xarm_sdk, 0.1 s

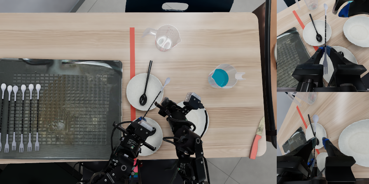R 323 -122 102, 59 15 -79, -42 -79 -46, 16. L 254 -36 79, 68 -35 -65, -53 -84 -10, 5. Camera 295 11 857, 7 -4 -100, 1 -100 4
right.set_servo_cartesian([322.7, -122.4, 101.8, -149.9, -23.7, -41.0])
right.set_gripper_position(142)
left.set_servo_cartesian([254.3, -35.8, 79.3, -171.4, -49.1, -38.8])
left.set_gripper_position(45)

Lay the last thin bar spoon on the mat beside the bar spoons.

right.set_servo_cartesian([349.8, -86.2, 82.2, -163.2, -31.3, -27.4])
right.set_gripper_position(209)
left.set_servo_cartesian([243.8, 27.6, 75.1, -175.4, -49.9, -30.2])
left.set_gripper_position(0)
